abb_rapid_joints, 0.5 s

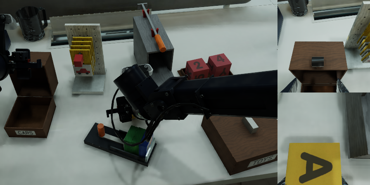R joints 40 120 83 -16 23 28, 436 -11 35, 66 7 -75, 9 -100 -1, 42. L joints -4 93 72 -13 6 5, 481 258 183, 80 -15 -58, -18 -98 1, 45. Camera -37 54 602, 67 -10 -73, -14 -99 0
T_ROB_R: MoveAbsJ [40.1,119.7,83.5,-15.8,23.4,28.1], vmax, fine, tool0;
T_ROB_R: g_MoveTo 42.2;
T_ROB_L: MoveAbsJ [-4.1,93.0,72.3,-13.0,5.8,4.8], vmax, fine, tool0;
T_ROB_L: g_MoveTo 44.9;

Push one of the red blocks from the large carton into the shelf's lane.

T_ROB_R: MoveAbsJ [40.0,118.3,85.2,-19.1,23.5,28.1], vmax, fine, tool0;
T_ROB_R: g_MoveTo 65.0;
T_ROB_L: g_MoveTo 44.8;
